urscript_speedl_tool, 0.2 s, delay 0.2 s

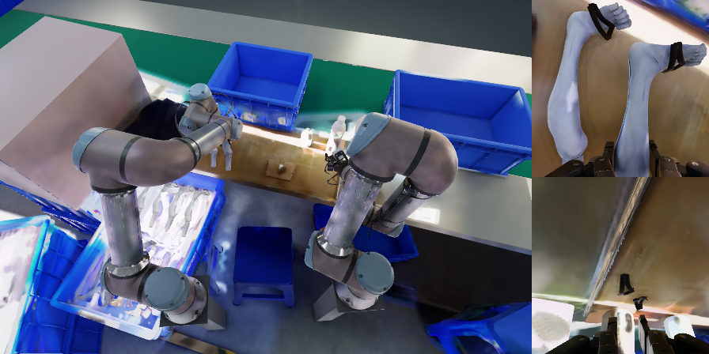R 306 997 708, -4 63 78, -100 -1 -5, 24. L -194 995 816, 19 98 2, 98 -19 9, 36. Camera 1066, -1 85 53, 100 1 0

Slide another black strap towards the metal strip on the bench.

speedl(in_tool([0.000, 0.000, 0.000, 0.00, 0.00, 0.00]), a=5) # right
rq_move(184) # right
speedl(in_tool([-0.002, 0.000, -0.001, -0.02, 0.00, 0.00]), a=5) # left
rq_move(197) # left
